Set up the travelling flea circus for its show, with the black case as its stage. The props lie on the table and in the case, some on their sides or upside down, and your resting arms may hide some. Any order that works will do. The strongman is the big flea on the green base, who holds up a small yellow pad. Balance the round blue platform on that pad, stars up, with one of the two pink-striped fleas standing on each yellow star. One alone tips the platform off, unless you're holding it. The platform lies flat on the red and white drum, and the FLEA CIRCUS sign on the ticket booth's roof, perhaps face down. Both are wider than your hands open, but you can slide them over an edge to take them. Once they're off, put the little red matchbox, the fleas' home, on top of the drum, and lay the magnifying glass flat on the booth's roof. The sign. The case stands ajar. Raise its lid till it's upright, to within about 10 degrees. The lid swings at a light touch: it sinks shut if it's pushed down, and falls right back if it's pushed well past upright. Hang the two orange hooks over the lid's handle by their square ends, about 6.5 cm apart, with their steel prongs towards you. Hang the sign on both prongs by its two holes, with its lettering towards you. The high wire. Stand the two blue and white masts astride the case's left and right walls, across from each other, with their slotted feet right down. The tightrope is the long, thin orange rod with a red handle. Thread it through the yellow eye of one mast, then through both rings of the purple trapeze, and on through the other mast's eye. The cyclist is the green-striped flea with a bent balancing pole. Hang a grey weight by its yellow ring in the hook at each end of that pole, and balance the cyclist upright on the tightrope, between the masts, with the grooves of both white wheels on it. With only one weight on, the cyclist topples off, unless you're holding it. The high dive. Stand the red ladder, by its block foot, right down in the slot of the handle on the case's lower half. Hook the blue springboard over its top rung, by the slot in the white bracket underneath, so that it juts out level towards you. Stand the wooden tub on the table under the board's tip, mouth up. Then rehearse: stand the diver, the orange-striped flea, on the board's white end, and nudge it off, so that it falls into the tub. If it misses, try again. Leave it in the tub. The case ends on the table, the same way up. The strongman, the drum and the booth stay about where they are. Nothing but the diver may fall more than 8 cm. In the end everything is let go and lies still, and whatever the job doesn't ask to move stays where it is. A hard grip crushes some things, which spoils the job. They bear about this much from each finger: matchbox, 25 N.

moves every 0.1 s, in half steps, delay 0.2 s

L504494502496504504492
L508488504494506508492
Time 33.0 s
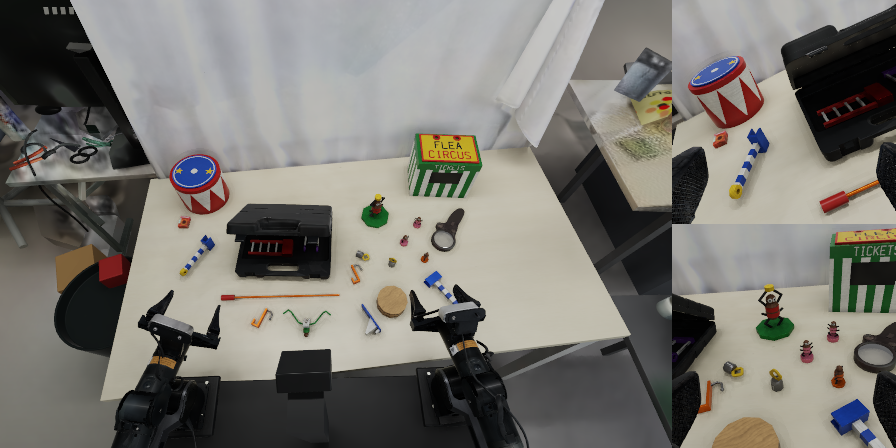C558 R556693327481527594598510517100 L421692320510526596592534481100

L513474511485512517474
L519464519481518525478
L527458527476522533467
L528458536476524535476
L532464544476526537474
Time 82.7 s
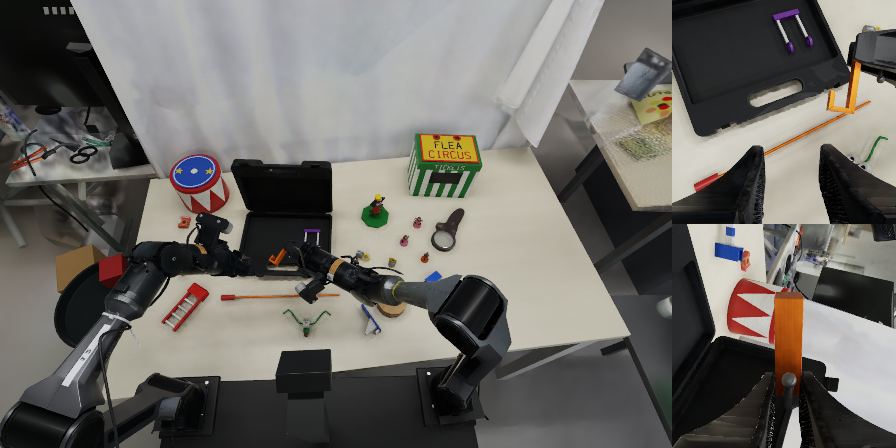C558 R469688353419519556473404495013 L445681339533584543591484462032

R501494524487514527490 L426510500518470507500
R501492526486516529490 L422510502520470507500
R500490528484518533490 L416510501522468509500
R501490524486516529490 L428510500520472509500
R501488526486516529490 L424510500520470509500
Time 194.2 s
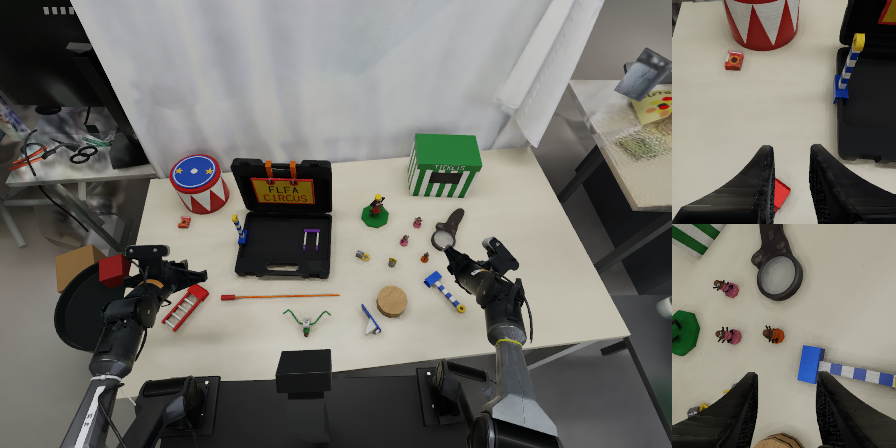C558 R575698343502580560563546438033 L409686339494567574600500508021

R505534488486538539500 L494498500
R505534488486536539500 L494500500
R505534488488536539500 L496498500
R505532488488536539500
R503532488488538541500
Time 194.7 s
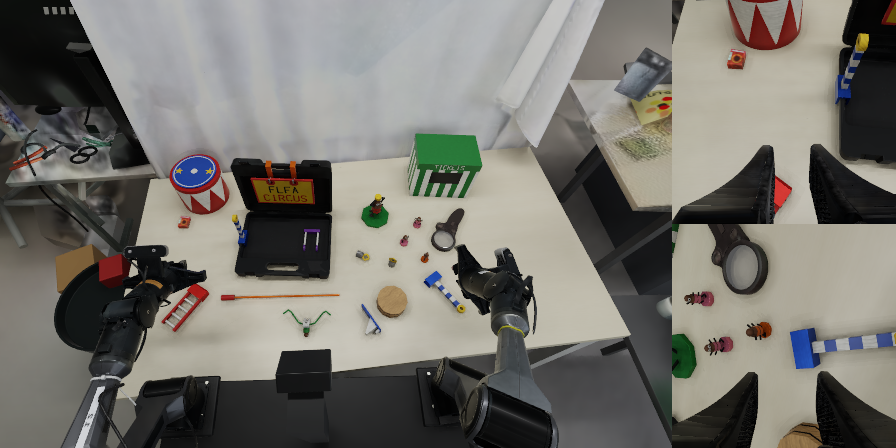C558 R577704341495584553533552421033 L409686339493567574600500510021

R503532488488538541500
R501532488488536541500
R501530488488536541500
R501530488488536541500
R499530488488536541500
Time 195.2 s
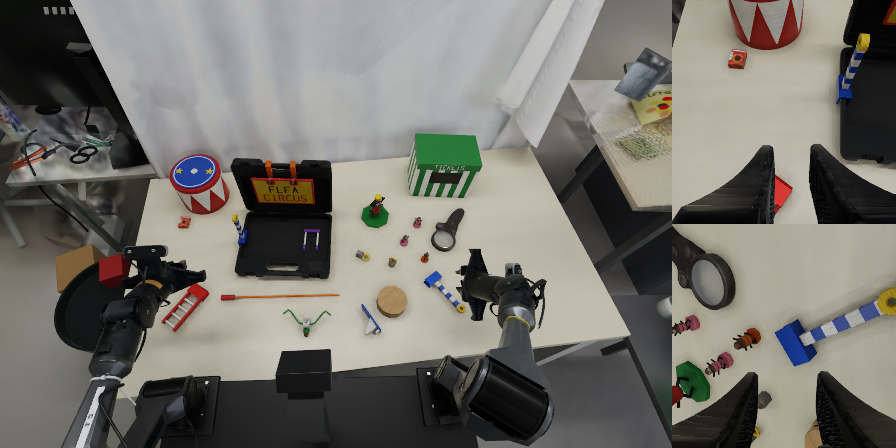C558 R579710339487586550498550413033 L409686339493567574600500510021

R497530488488536541500
R497528488488536541500
R499528490488536541500
R499528490490536544500
R499528490490536544500
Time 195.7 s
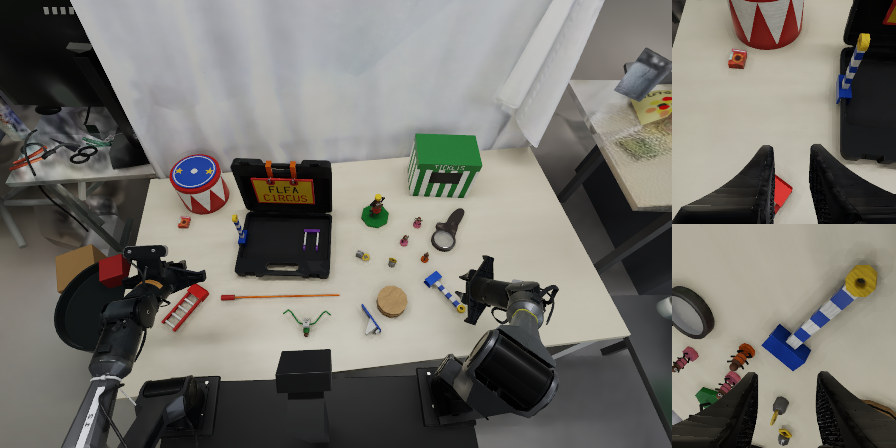C558 R580715338478585548465539415033 L409686339493567574600500510021

R499526490490538542500
R496524492490536542500
R494516494492526530500
R494514496495522528500
R494514494495522528500
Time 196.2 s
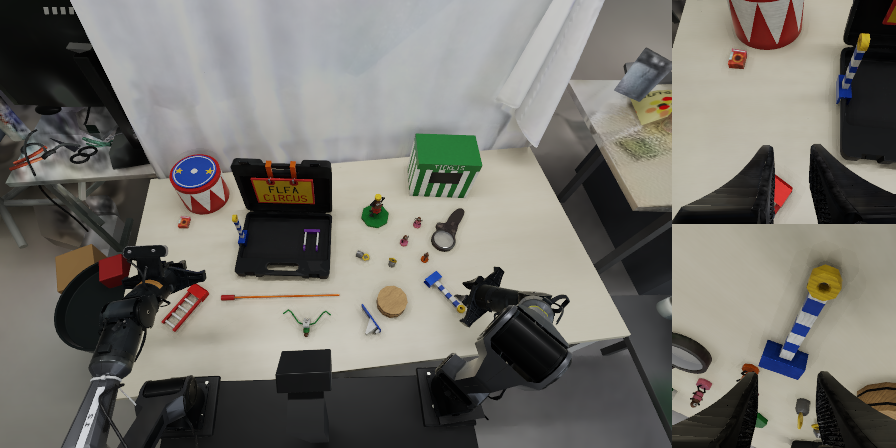C558 R582721336470582548438521424033 L409686339493567574600500510021

R494516494494524530500
R492510496497518524500
R492508496497518524500
R494510496495520526500
R492508496495518524500
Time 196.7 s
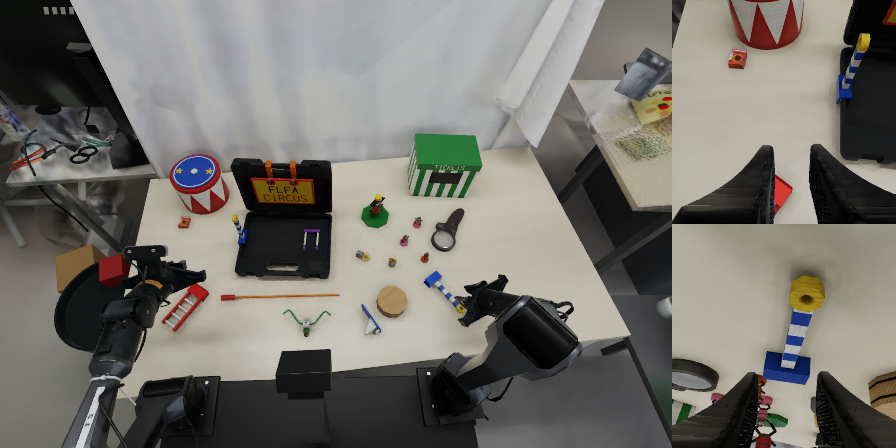C558 R583724335466580549427510433033 L409686339493567574600500510021

R490504497497512518500
R490502499499508514500
R490500499499506512500
R490500499499506510500
R490498499502504508500
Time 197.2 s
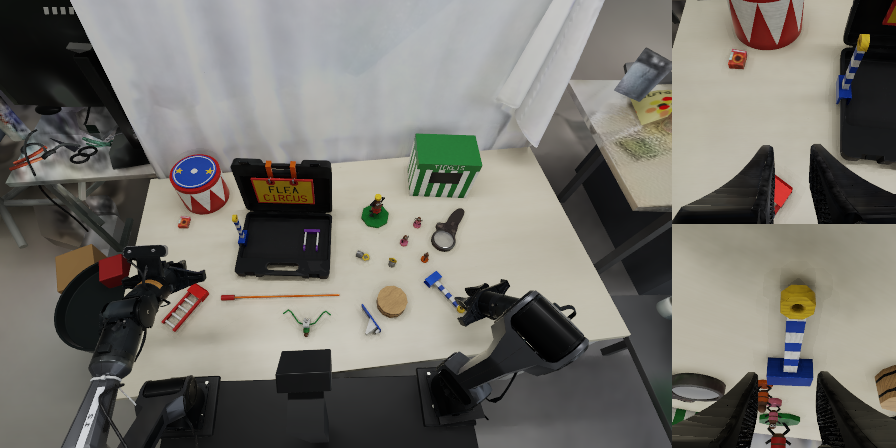C558 R583725335463578550421503438033 L409686339493567574600500510021

R492498498502502506500
R494500498
hold
hold
hold
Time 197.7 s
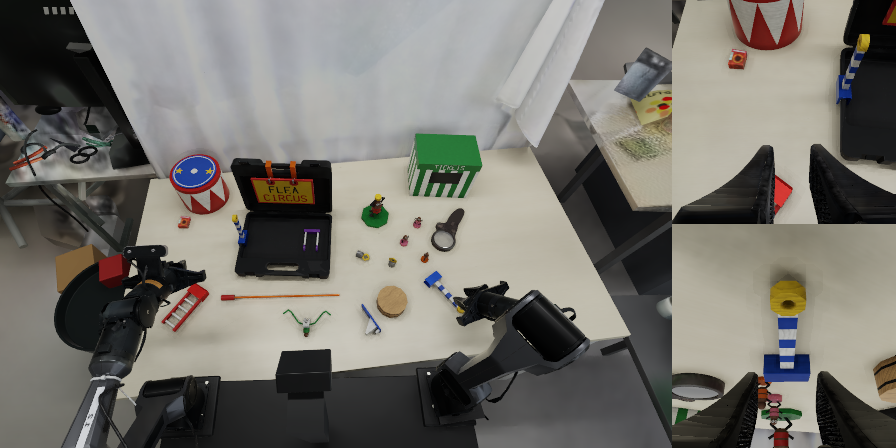C558 R582725335461577551420499440033 L409686339493567574600500510021

hold
R498506504
R494514508
R489530515
R489540519
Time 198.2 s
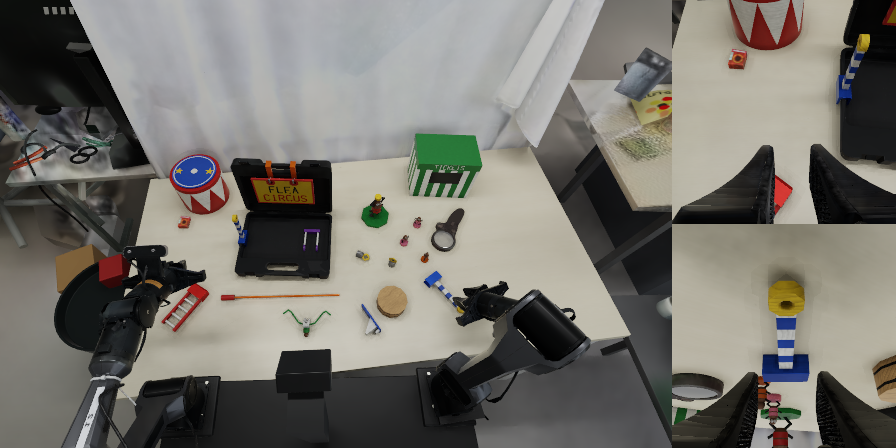C558 R582725335461576552420499440033 L409686339493567574600500510021

R495534516
R497530514
R497528514
R495526512
R497522510
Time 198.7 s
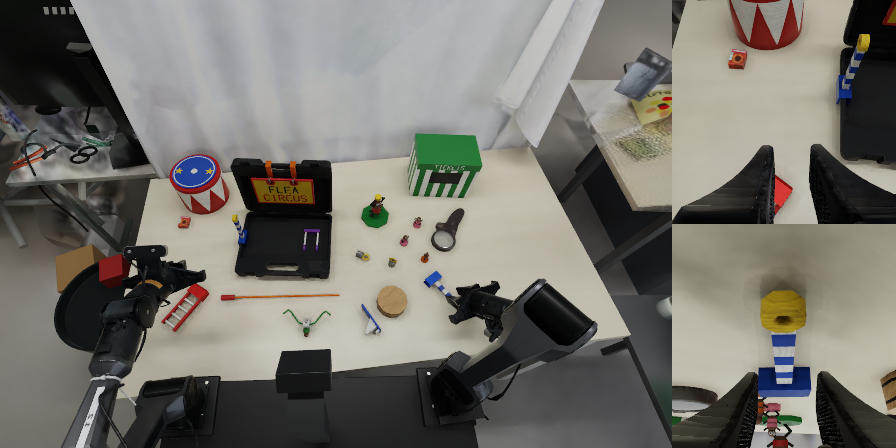C558 R579731338460576552420498441033 L409686339493567574600500510021

R497520510
R496520508
R496518506
R498516506
R498514506
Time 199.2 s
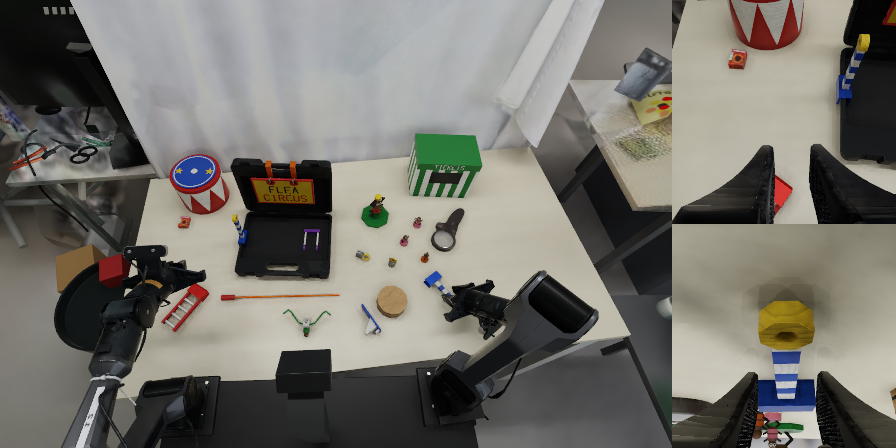C558 R578735340460576552419499441033 L409686339493567574600500510021

R500512502
R502508500
R502506498
R502506498
R502506498498498496473
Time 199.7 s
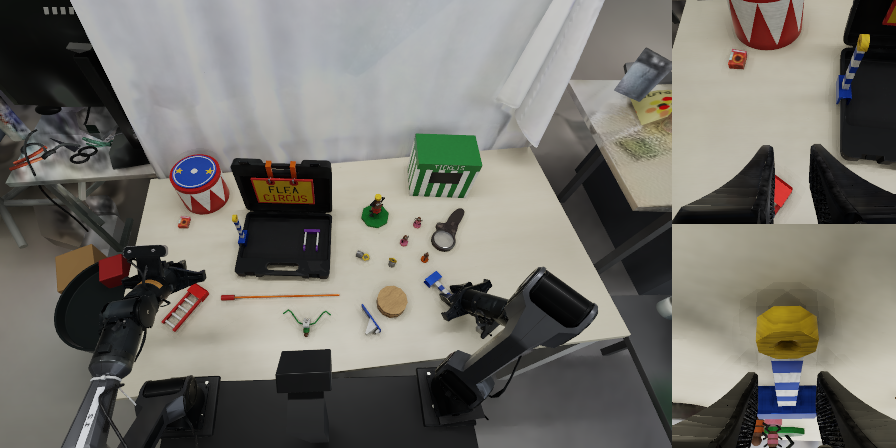C558 R577736341461576552419499441033 L409686339493567574600500510021

R502506498498498496473
R502504498500498496487
R502504498500498498494
R502504498498500498494
R502504498498500498494
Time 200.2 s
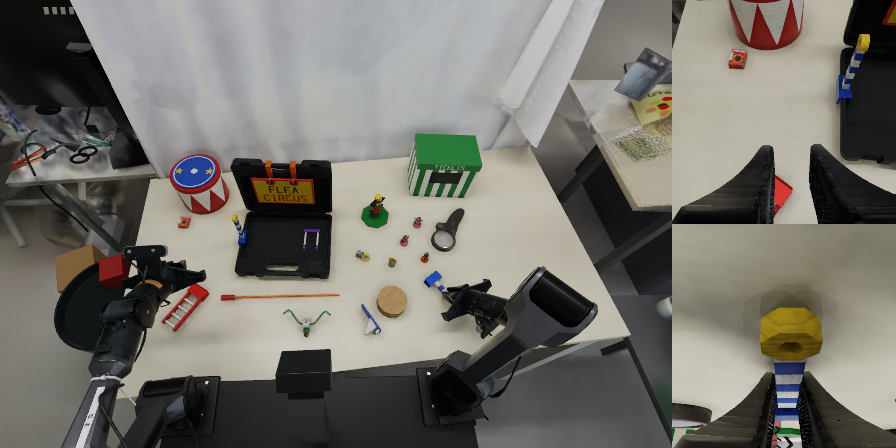C558 R577736342461576552420500440013 L409686339493567574600500510021

R502504498
R502504498
R502504498
hold
R500492498
R500482498
R500456498
R500432498
R496400504
R494378508506498506490
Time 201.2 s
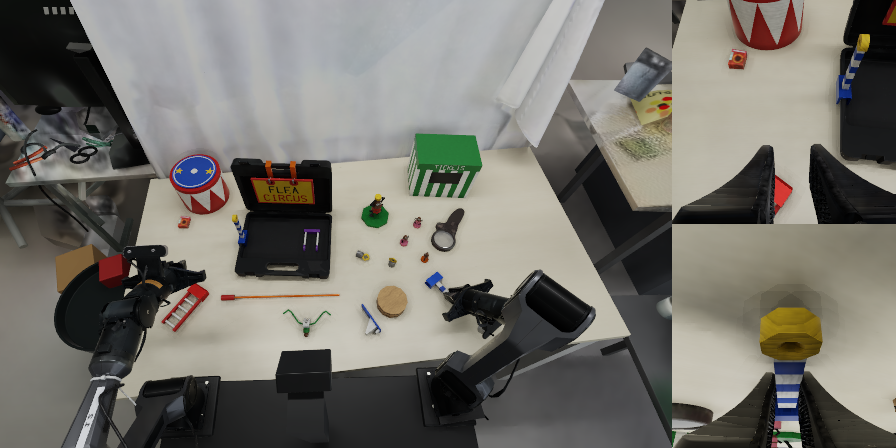C558 R578734340463578550420500441013 L409686339493567574600500510021

R487382511508490504490
R481396511508482502490
R479426519512470495490
R479450525517462491490
R479464527519456487490
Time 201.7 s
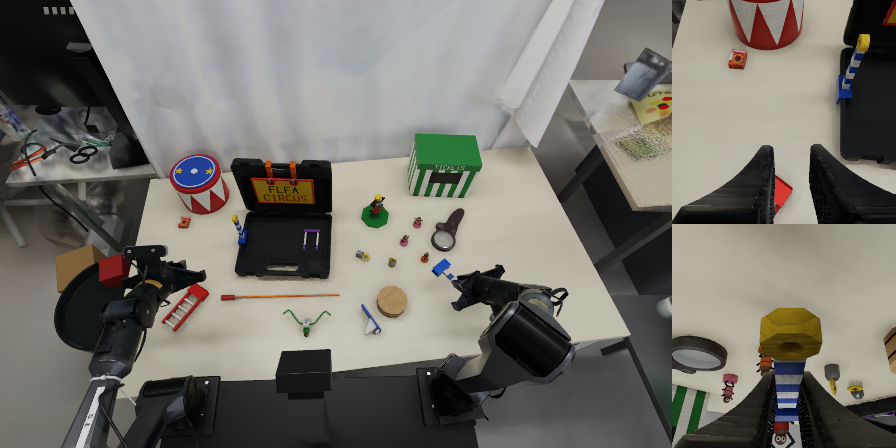C558 R578716342464578551422505437013 L409686339493567574600500510021

R478470529521452485490
R476474531523452485490
R474476531523452485490
R472476531523452485490
R472474533525452485490
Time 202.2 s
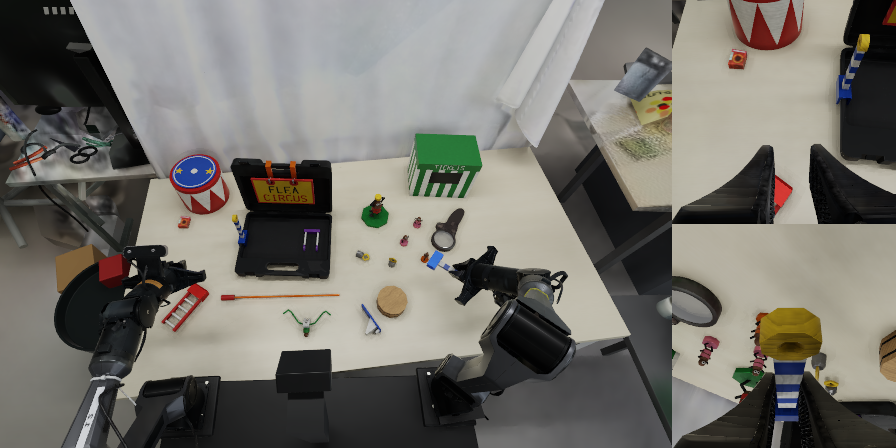C558 R576712348459577549444521420013 L409686339493567574600500510021

R470474532525452487490
R470474534525454487490
R468472534525454487490
R468472534527454487490
R466472532527454489490
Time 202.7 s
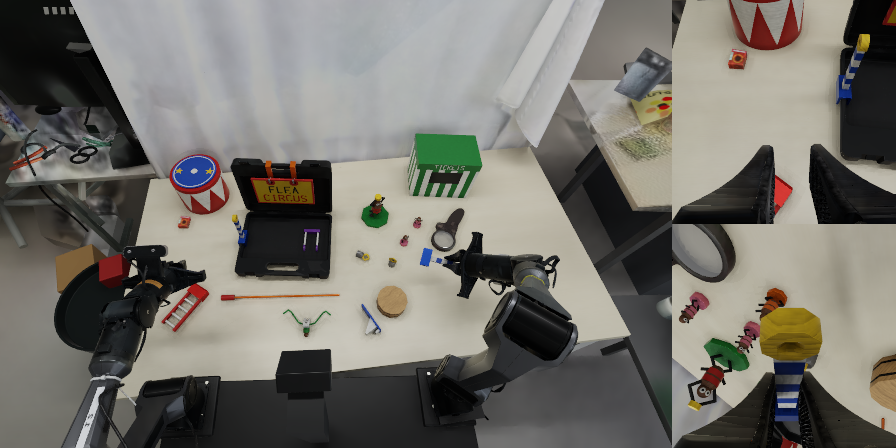C558 R572712354455577546475538411013 L409686339493567574600500510021

R466472532527454489490
R464472532527454489490
R462472532527454489490
R460472530529454490490
R460472530528454492490
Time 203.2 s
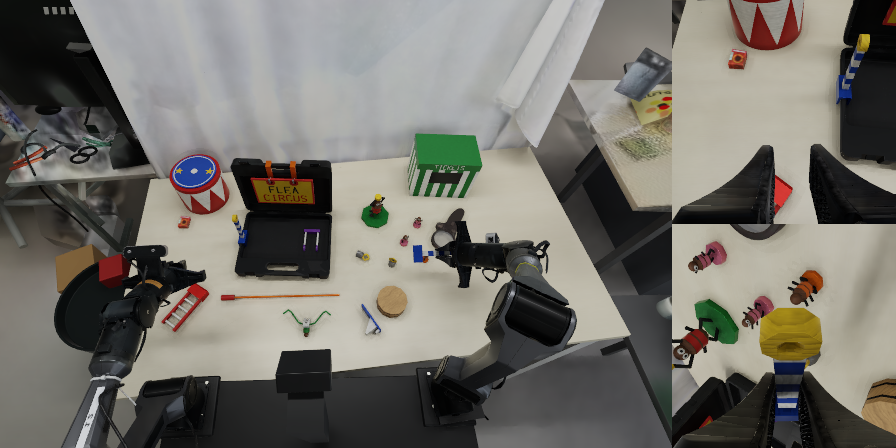C558 R568711360451576543508553416013 L409686339493567574600500510021

R458472530528454492490
R458472530528454492490
R456472528528454492490
R454472528528454492490
R455472526528454492490
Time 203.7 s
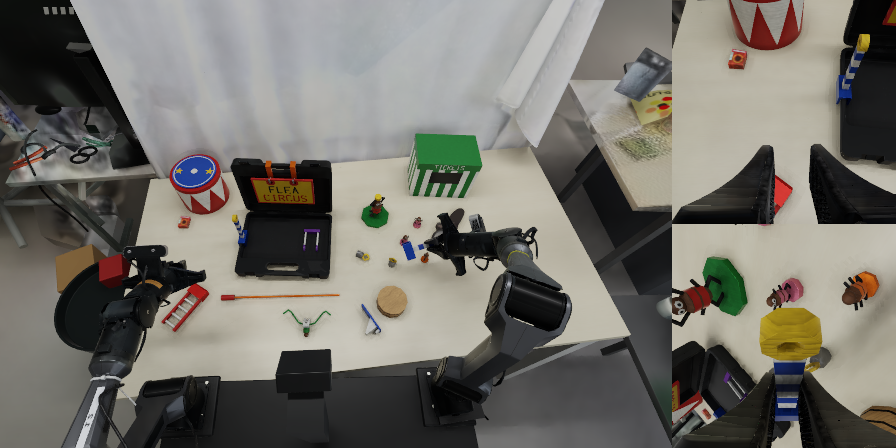C558 R562710366446574540538563433013 L409686339493567574600500510021

R453472525528454492490
R453474524530454494490
R451474523530454494490
R451472521530454494490
R449470521530454494490
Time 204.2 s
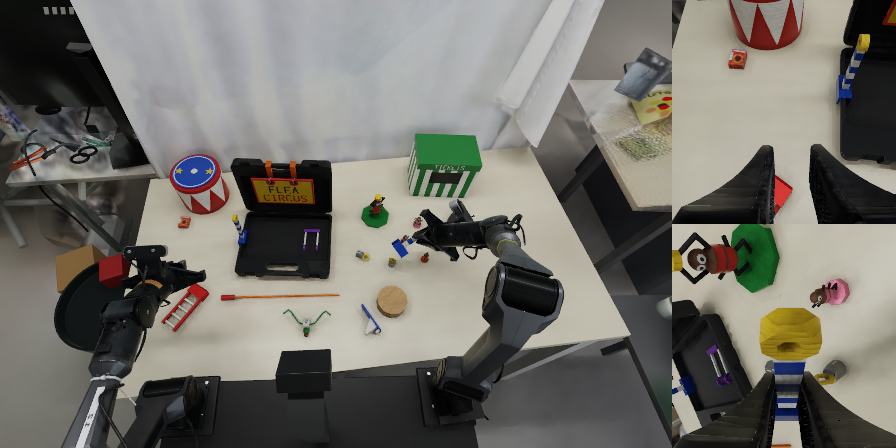C558 R554710372442573536561568459013 L409686339493567574600500510021

R447472519530454496490
R447472519530454496490
R445472517532454496490
R445472517532454496490
R445472515532454498490
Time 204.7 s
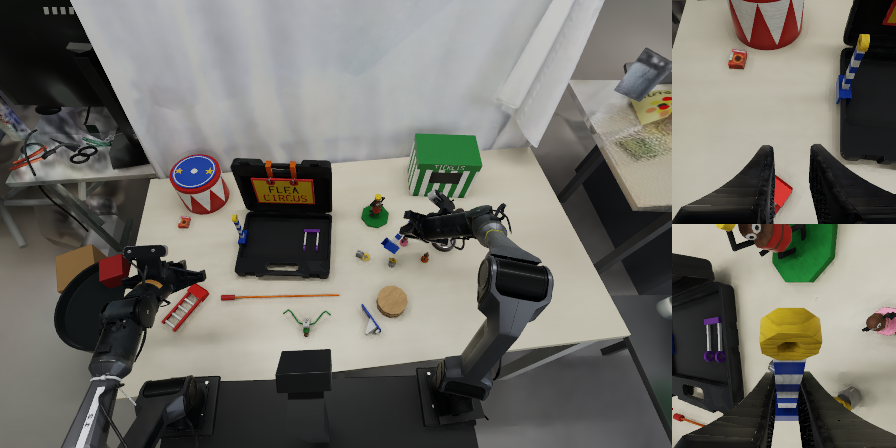C558 R546710377438572532574567493013 L409686339493567574600500510021

R443470515532454498490
R441470513532454498490
R441470511532456498490
R441472509532456498490
R441472509532456500490
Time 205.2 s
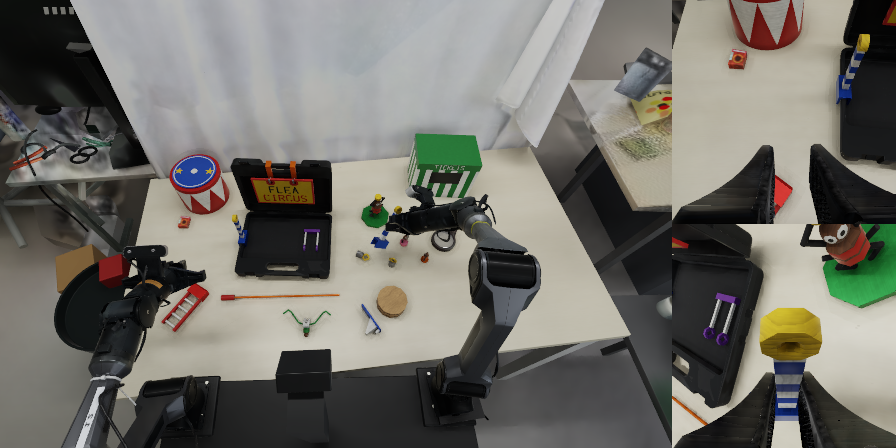C558 R536710380435571527575559529013 L409686339493567574600500510021

R439472509532454500490
R440472507532454500490
R438470503534454502490
R438470501534454502490
R436472501534456502490
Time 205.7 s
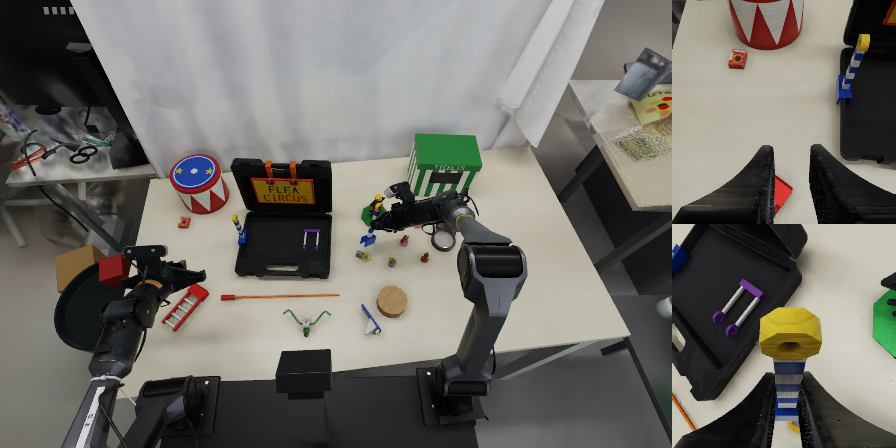C558 R525710383431569522565546560013 L409686339493567574600500510021

R436470501534456502490
R436470499534456504490
R436470497534456504490
R436472495534456504490
R434470492534456504490
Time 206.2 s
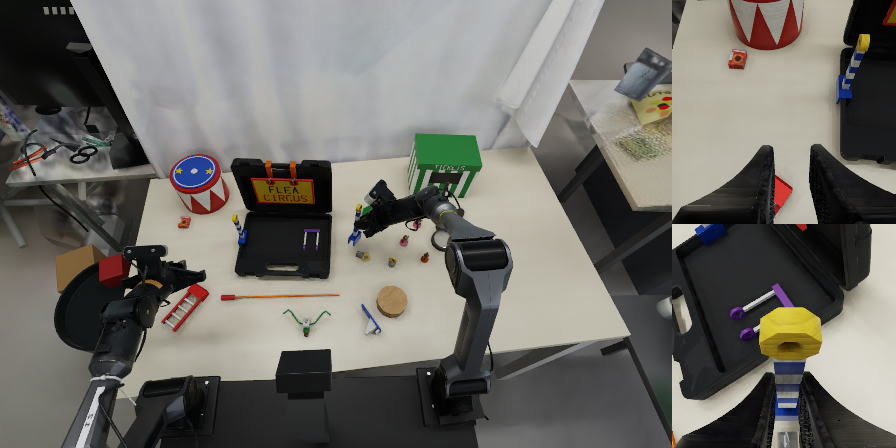C558 R514711384428568516545528585013 L409686339493567574600500510021

R434470490534456506490
R439470489532458506490
R454470490522468507490
R460470490520472507490
R464472492518474507490
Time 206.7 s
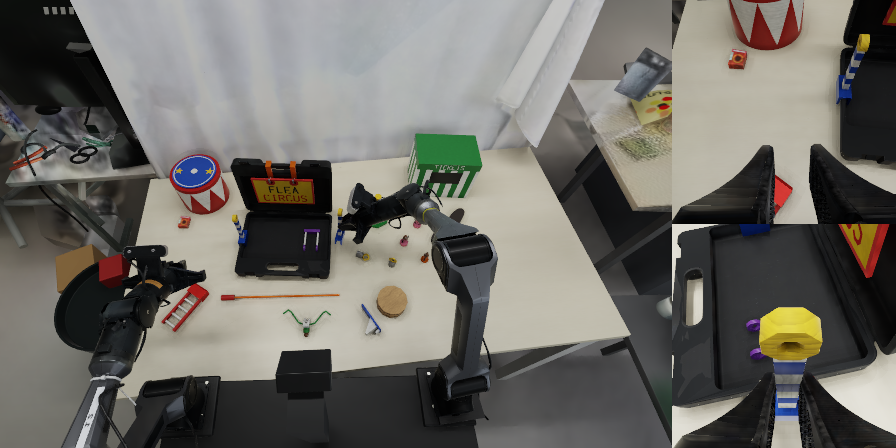C558 R502711383426566510520507598013 L409686339493567574600500510021

R464472492516476507490
R470476492510482507490
R478480493506486508490
R484482495502490508490
R488484497500492508490
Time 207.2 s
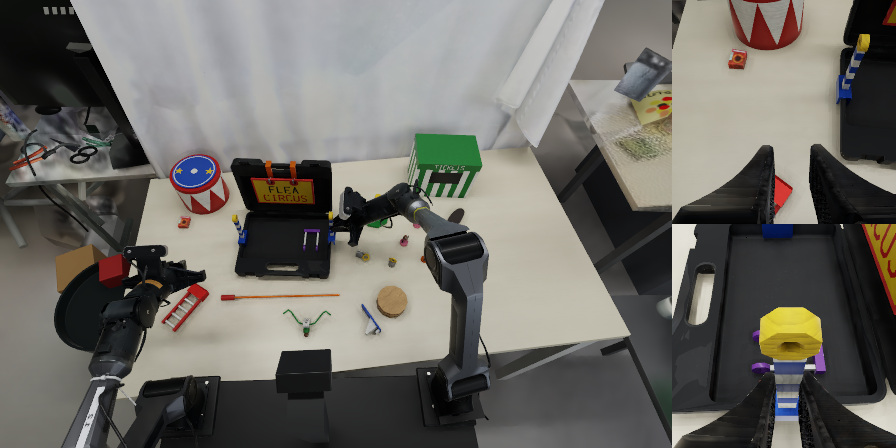C558 R497713383425566507507498600013 L409686339493567574600500510021

R490484497498494506490
R490478495500494508490
R490476495500494508490
R492476494500494506490
R492476494500494506490
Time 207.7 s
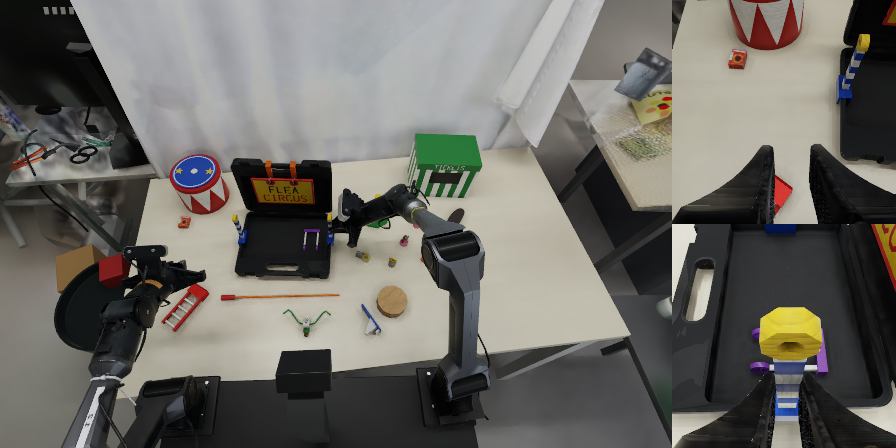C558 R496715383425566506506498600013 L409686339493567574600500510021

R492476494500494506490
R492476494500494506490
R494476496500496506490
R496480498
R498486500
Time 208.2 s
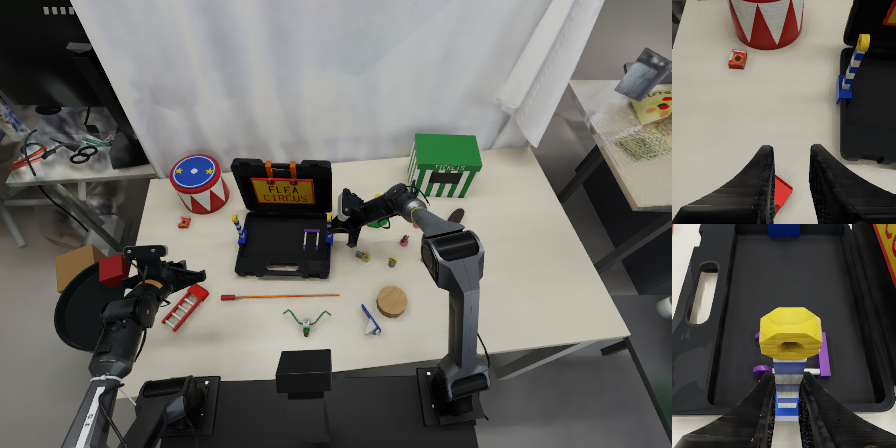C558 R495714382424565504504499600013 L409686339493567574600500510021

R500488502
R500490502
R502492502
R502496502
hold
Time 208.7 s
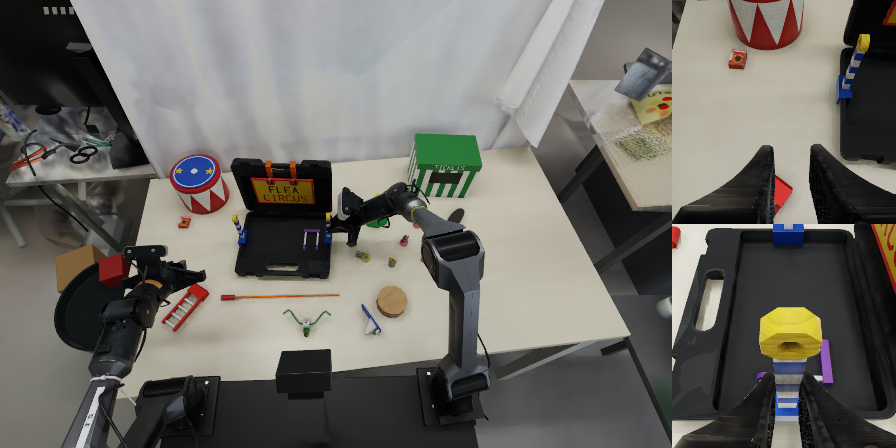C558 R495713382423564503503499600013 L409686339493567574600500510021

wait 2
R502502500
R504502502
R504504504
R506508506
R508510506498502498490
R508514506
R508516506
R508516504
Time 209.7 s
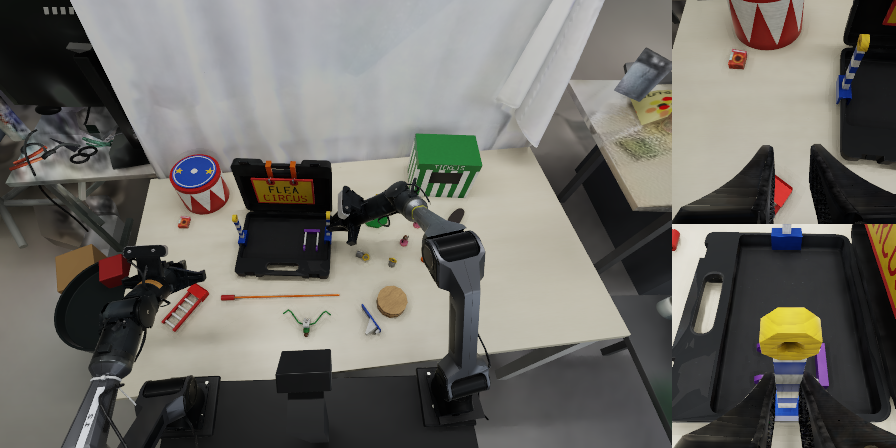C558 R494712383423563504503498600013 L409686339493567574600500510021

R508516504
R508514502
R506514502
R508514502
R506512502
R504508500
R502504500
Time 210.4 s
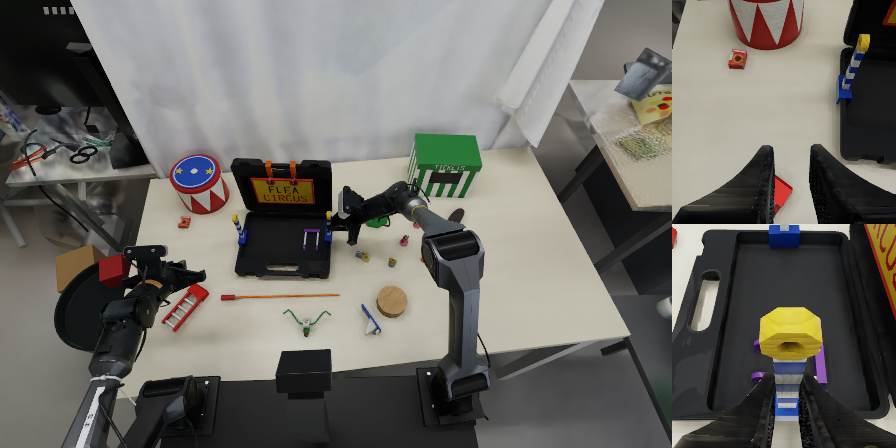C558 R495713383423564504504499600013 L409686339493567574600500510021

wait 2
R500502500
R500504500
R500506498
R502510498
R502512500498500500490
R500514500
R500514500
R500510502
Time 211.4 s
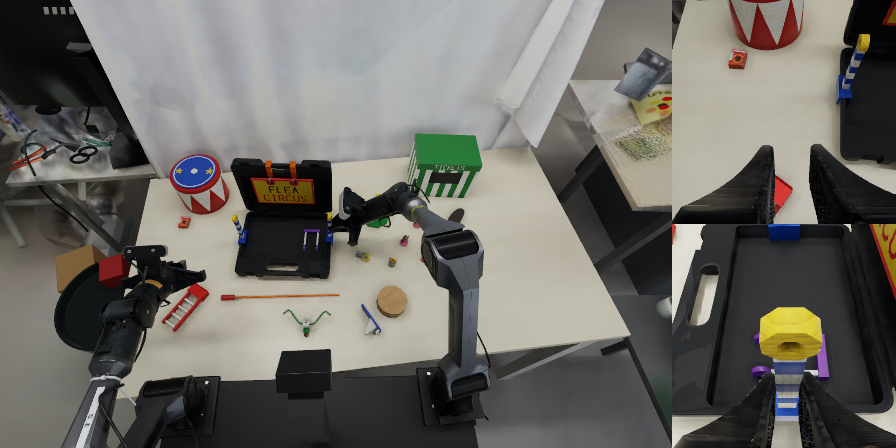C558 R496715383423564503504500600013 L409686339493567574600500510021

R498514504
R498518504502500500490
R498520502504500500490
R498522502504498498490
R498520502
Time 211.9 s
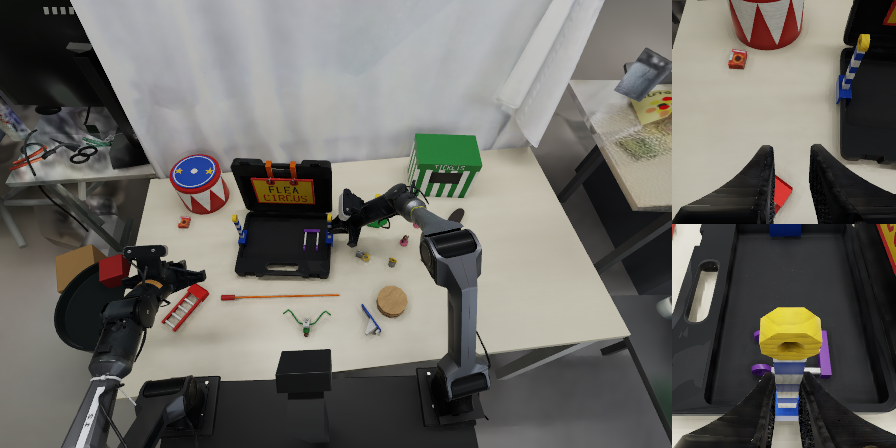C558 R495717383423564502503501600013 L409686339493567574600500510021

R498518500
R496518500
R498514500
R498512498
R498510498
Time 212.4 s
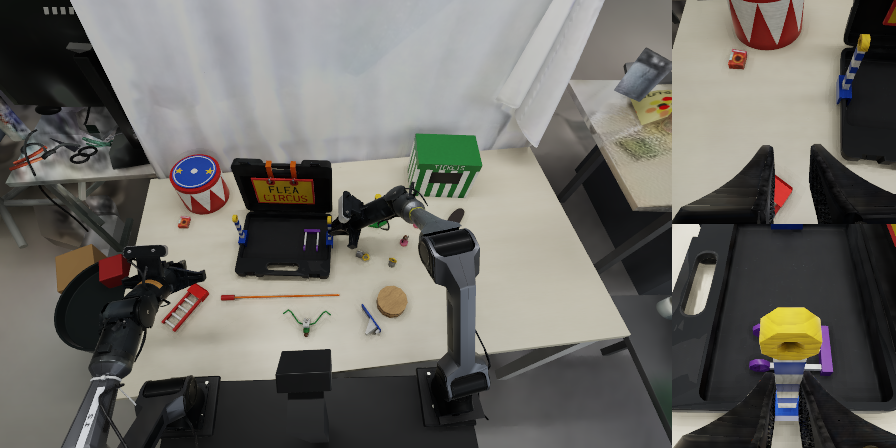C558 R495719383423564502502500600013 L409686339493567574600500510021

R498510498
R498508498
R498508498
R498508498
R498506498
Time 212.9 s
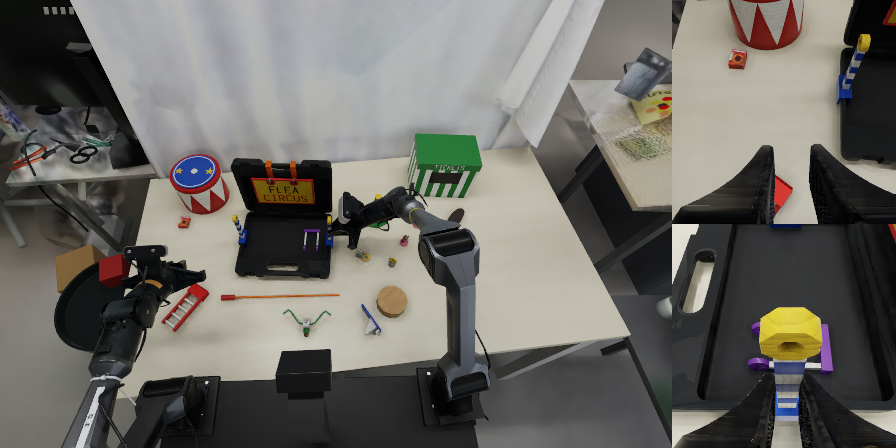C558 R495720383423564502503499600013 L409686339493567574600500510021

R500504500
R502504500
R500504500
R500504500
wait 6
R500502498498500500514
hold
R500502498498500500496
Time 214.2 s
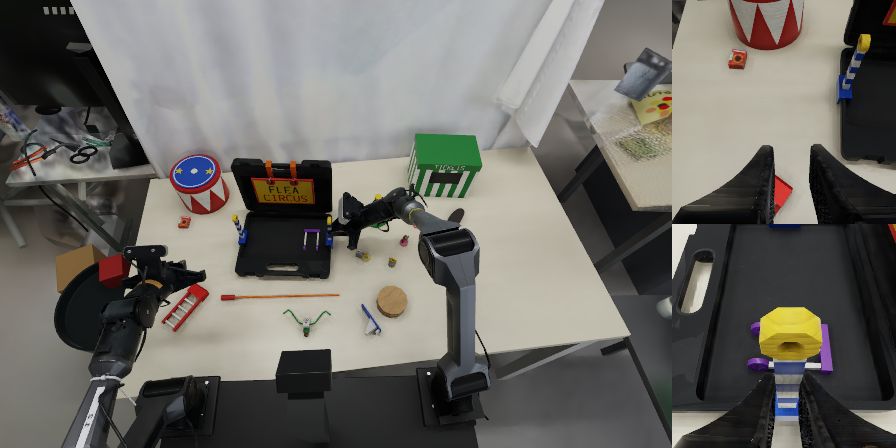C558 R495720384423564503503499600014 L409686339493567574600500510021

R498496498498498500490
R498494498500498500495
R498494498
R498494500
R500494500
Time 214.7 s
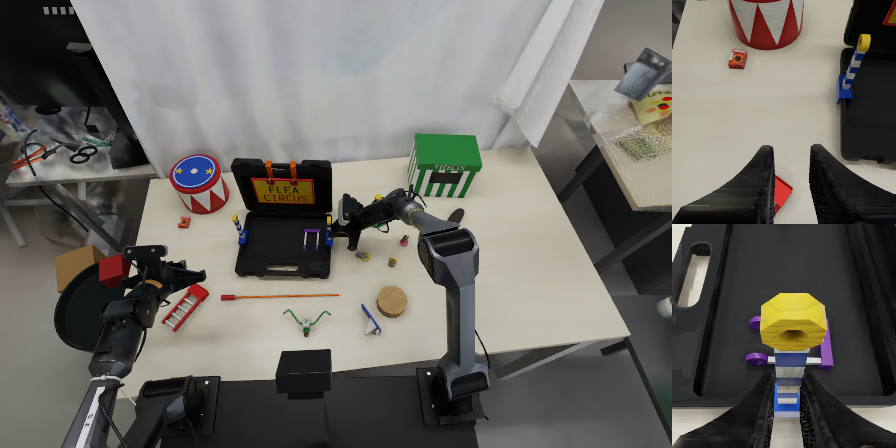C558 R496721384424565503503499600014 L409686339493567574600500510021

R500494500500500502511
R498494500500500502511
R500494500500500502506
R500494502
R500496502
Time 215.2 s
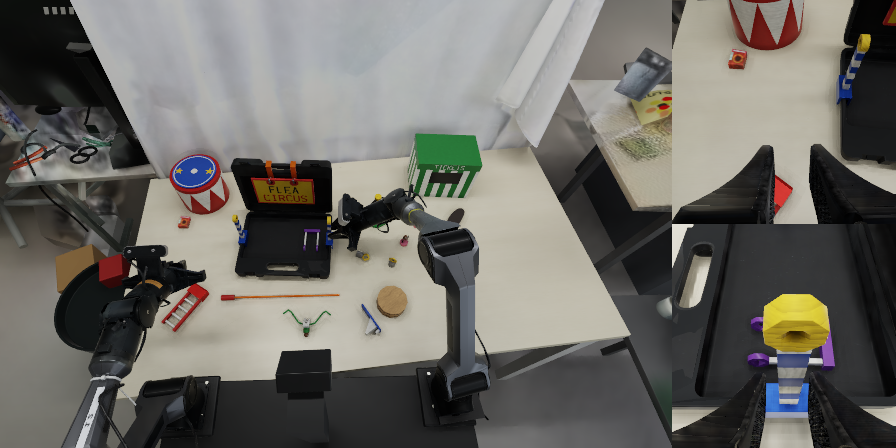C558 R495721383424565503503499600024 L409686339493567574600500510021

R500496502
R504496502
R506494502
R518484501
R528474501
R540466500
R548466499
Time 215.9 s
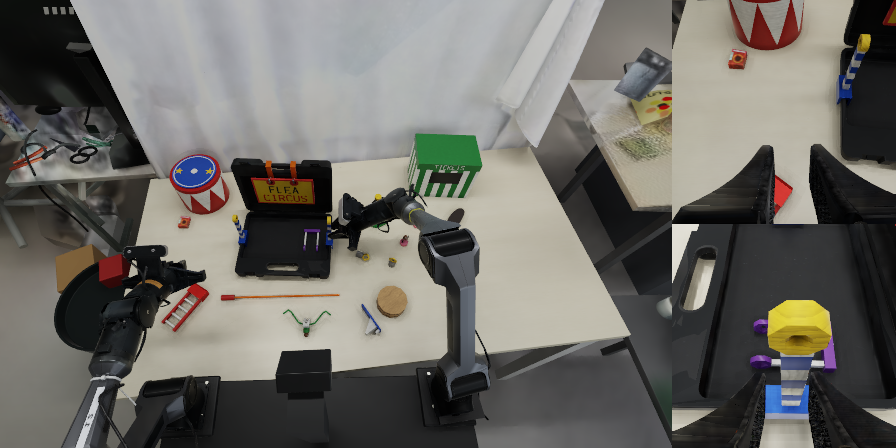C558 R496720383423564502502499600024 L409686339493567574600500510021

R538478496
R524492495
R512502495
R508506494
R508506494
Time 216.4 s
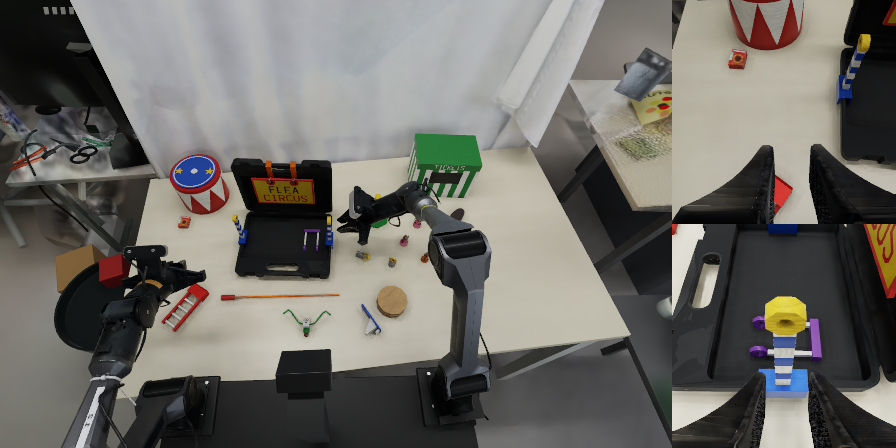C558 R502713384423564503503498600024 L409686339493567574600500510021

R508506494
R506504496
R504502498
hold
hold
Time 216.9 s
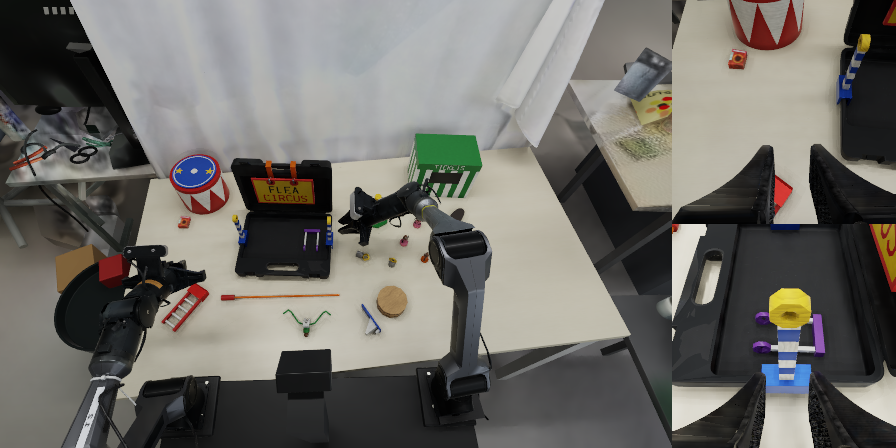C558 R503714383423564503503499600024 L409686339493567574600500510021

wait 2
R503500490498504496500 L502506502496498496500
R505502482496508492500 L506510502494496492500
R516504467493518482500 L510520507489488481506
R522506459491528474500 L512528509484480471506
R527508451488534469500 L516538509480474467508
R529508447488536467500 L518544509476472465505
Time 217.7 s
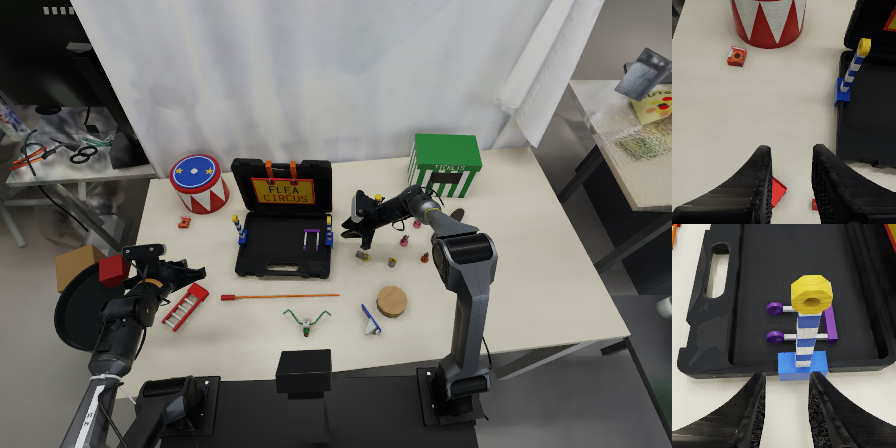C558 R505714379427569504509503600024 L409686339493568573599494515025

R531510448488536465500 L518546507476470467505
R533508448490536465500 L518546507474468467500
R533508448490536465500 L518546505474468469500
R533506448490538465500 L518546505474466471500
R533506448490538465500 L518548503473466473500
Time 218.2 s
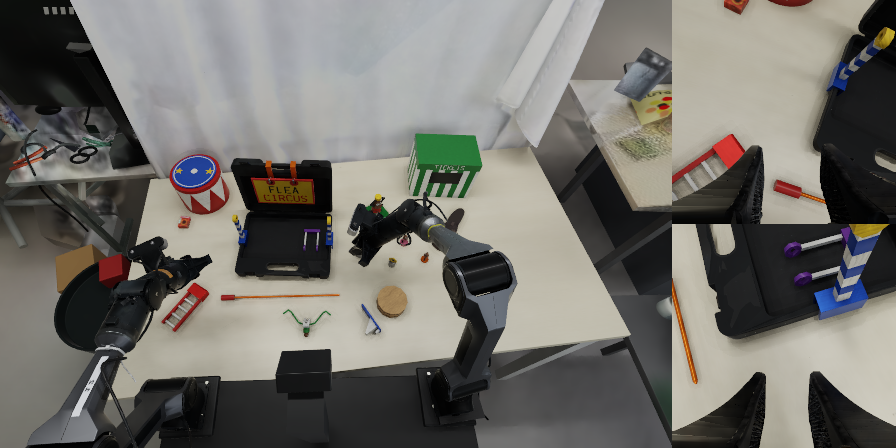C558 R512715365447585510533510594024 L412693341497580560589475537034

R533506450490538467500 L518546501473464473500
R533504448490536467500 L518546499473464475500
R533504446490536467500 L520546497471462476500
R533504442488536467500 L520546497471462478500
R533504438486534467500 L518548495471460480500
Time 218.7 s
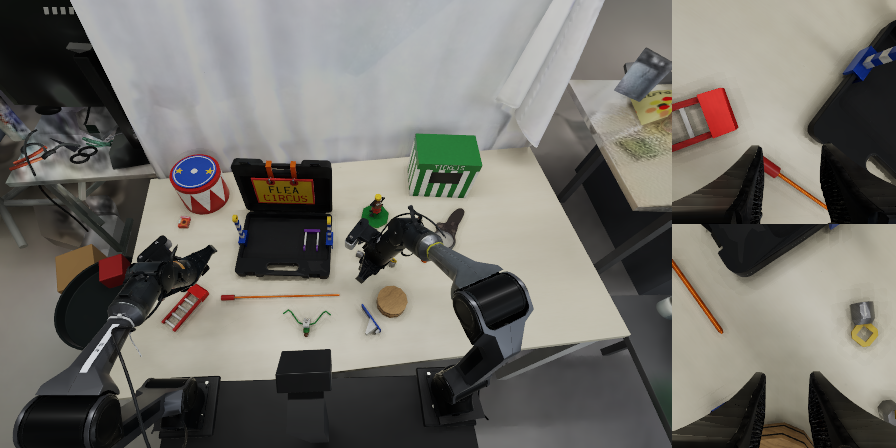C558 R519715352472595511558507581024 L416702342500589545571468563034

R525506447490534471500 L518548493471460484500
R514506457493534474500 L519548491471460486500
R480508493507534488500 L517548489471458488500
R453510525520534499500 L517548489470458490500
R431512550530530508500 L515546487472460493500
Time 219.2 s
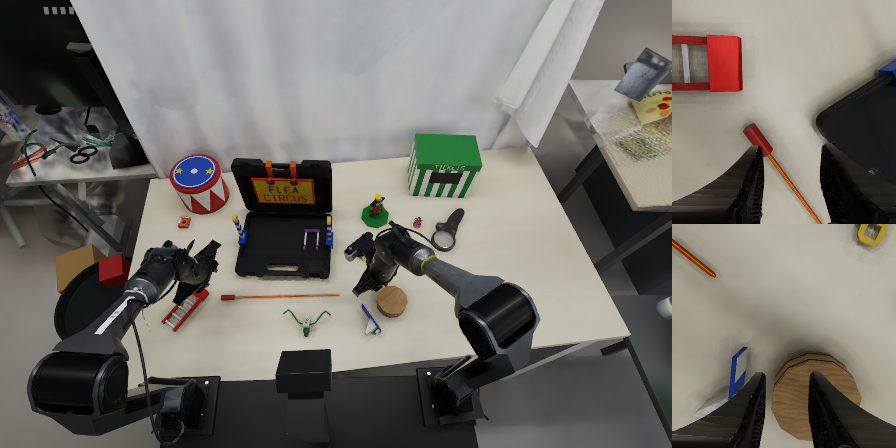C558 R525716340495600506577500564024 L419710342501596529545474585034

R418512566533528512500 L515542485474462495500
R425506562529520514500 L511534487478470497500
R425504562529520516500 L511534485478472499500
R421506562531520516500 L511536485476470499500
R425506556529518514500 L509534482478472499500
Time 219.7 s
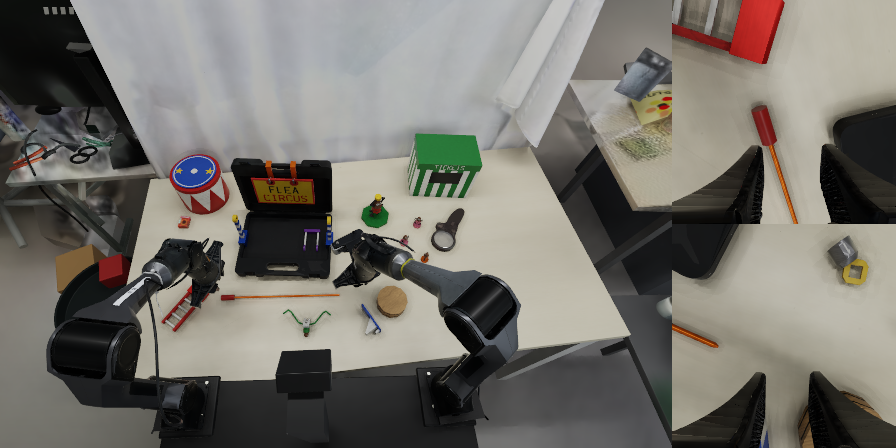C558 R515718347497597522589492545024 L422717342501599515519485597034

R421504558529518514500 L507530482482476501500
R417504560531520516500 L507526484482480501500
R425504552527518515500 L507522484484484501500
R421504554529518516500 L505516486488490501500
R417504556529518516500 L503512486492496502500
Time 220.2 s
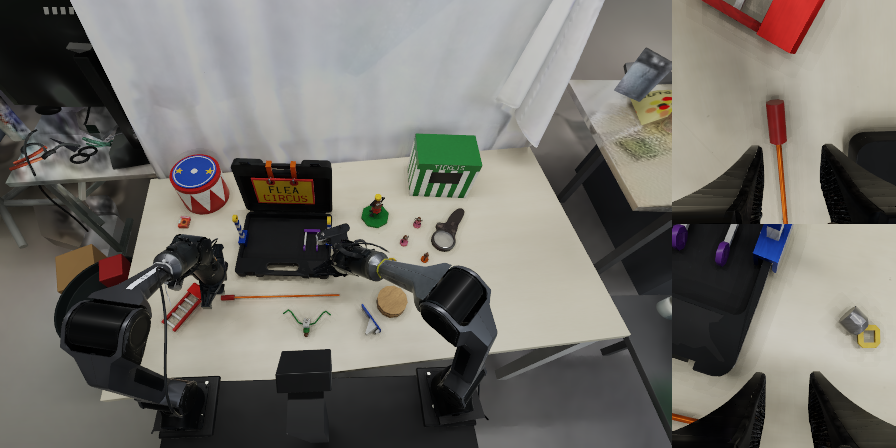C558 R504720358498591541595490528024 L424722341499600505501495600034

R423504548527516515500 L503510488492498502500
R423504548527516513500 L501510488492500502500
R425504546525516513500 L501510488494500502500
R430504544525516511500 L501508488494502502500
R454504528516510507500 L501508490
